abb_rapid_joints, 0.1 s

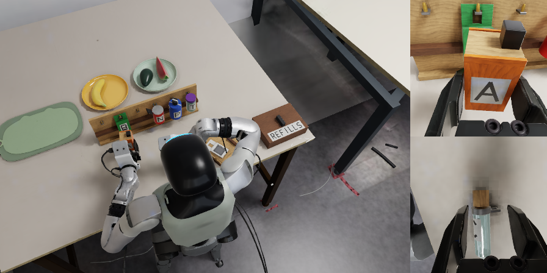R joints -60 -47 51 -29 74 76 6, 220 -25 63, 9 44 -90, 98 -21 0, 39. L joints -1 39 -18 -29 -41 21 25, 339 124 102, 97 -19 -18, -19 -98 0, 42. Camera -331 101 1104, 49 -21 -84, -38 -93 1
T_ROB_R: MoveAbsJ [-59.6,-47.3,51.5,-29.0,74.0,75.9,6.0], vmax, fine, tool0;
T_ROB_R: g_MoveTo 38.9;
T_ROB_L: MoveAbsJ [-0.9,39.4,-18.5,-29.4,-41.1,21.1,24.5], vmax, fine, tool0;
T_ROB_L: g_MoveTo 41.9;

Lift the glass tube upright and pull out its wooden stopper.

T_ROB_R: MoveAbsJ [-61.0,-46.7,55.5,-28.9,72.3,75.9,7.2], vmax, fine, tool0;
T_ROB_R: g_MoveTo 39.8;
T_ROB_L: MoveAbsJ [-5.6,40.3,-10.8,-27.5,-47.1,26.9,30.8], vmax, fine, tool0;
T_ROB_L: g_MoveTo 0.4;
